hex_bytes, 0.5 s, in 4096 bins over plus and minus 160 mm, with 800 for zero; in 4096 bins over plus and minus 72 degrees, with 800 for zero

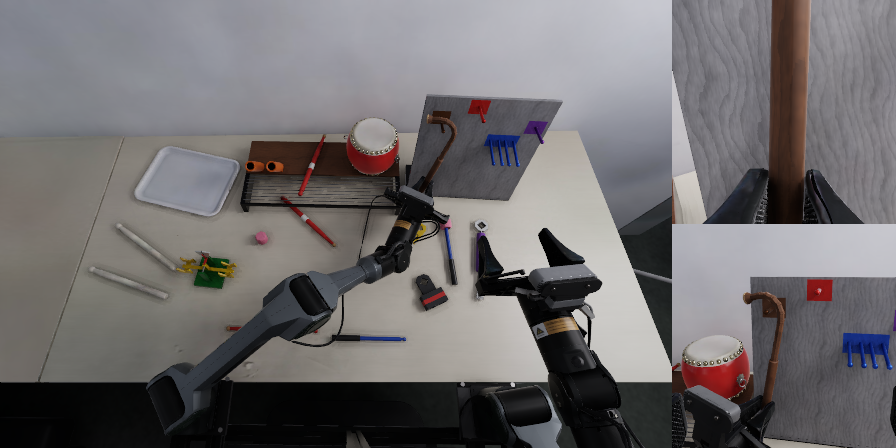R 278 529 233, -11 11 99, 99 1 11, 95. L 206 744 489, 44 -3 90, 89 13 -43, 14. Camera 850, -2 89 45, 100 2 0

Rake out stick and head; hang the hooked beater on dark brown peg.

8008008008008008000007977FF850800800800FFF
